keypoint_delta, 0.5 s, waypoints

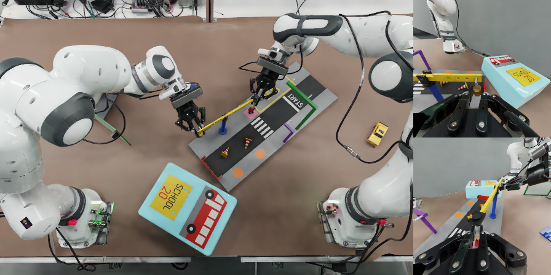R 198 930 496, -43 49 -76, -87 0 49, 12. L -36 904 345, 47 47 -75, -81 -10 -58, 20. Camera 1045, -1 94 34, 100 1 0

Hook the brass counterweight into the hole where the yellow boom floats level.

R500500500490500506510500494 L494501509517502512485497489
